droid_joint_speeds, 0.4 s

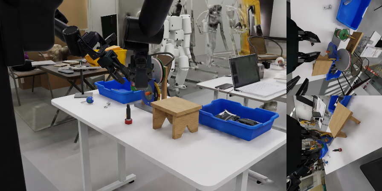R joints -96 -74 146 -125 118 4 14, 348 -165 242, 50 58 -64, -76 66 0, 39. L joints -52 39 -102 -116 106 -25 56, 392 -7 204, 55 -30 -78, 10 -90 42, 43. Camera -436 -1059 540, 64 71 -30, 75 -67 -1

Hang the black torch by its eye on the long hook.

[0.00, 0.00, 0.00, 0.00, 0.00, 0.00, 0.00, 0.62, 0.09, -0.03, -0.26, 0.23, -0.70, 0.15, -0.18, 0.58]
